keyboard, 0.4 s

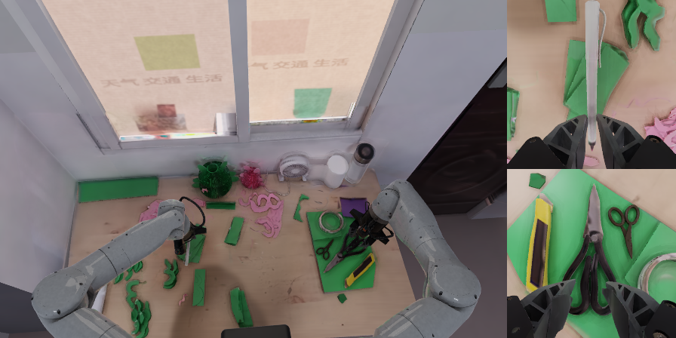R 358 1182 395, -26 94 -21, -66 -1 75, 35. L -227 1171 406, 2 99 17, -100 2 1, 9. Camera 1246, 0 87 50, 100 0 0

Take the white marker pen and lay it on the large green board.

R> a49 r18 s7 i5 q5 j3 L> d42 r20 s3 l6 x9
